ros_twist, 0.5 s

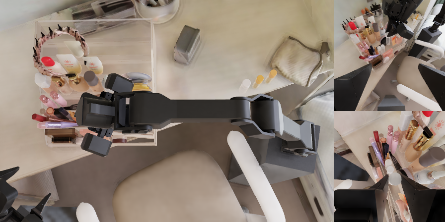R 222 88 196, 41 41 -82, 77 -63 7, 21. L 94 258 292, 42 -65 -63, -84 -54 0, 86. Camera -53 5 1179, 22 -8 -97, -34 -94 0

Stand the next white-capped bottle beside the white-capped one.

right_twist: {linear: {x: -0.028, y: -0.034, z: 0.037}, angular: {x: 0.00, y: 0.00, z: 0.00}}
right_gripper: {position: 0.017}
left_twist: {linear: {x: 0.000, y: 0.000, z: 0.000}, angular: {x: 0.00, y: 0.00, z: 0.00}}
left_gripper: {position: 0.086}
